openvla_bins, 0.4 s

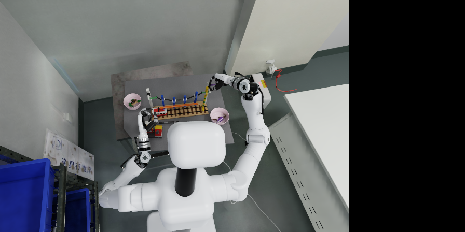R 201 -161 1082, -74 38 55, -10 -88 47, 24, tips -39 127 189, -45 170 207, -50 121 152, -70 125 143, -91 131 136. L -110 -26 1014, 64 -75 -18, -73 -66 16, 14, tips 22 103 201, 22 154 212, 33 118 159, 55 122 155, 77 127 151. Camera 1124, -2 -48 -88

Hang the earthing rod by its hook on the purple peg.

125 130 130 127 128 128 80 128 128 128 128 128 128 128 128 128 128 128 128 128 128 128 128 128 128 128 128 128 48 128 128 128 128 128 128 128 128 128 128 128 128 128 128 128
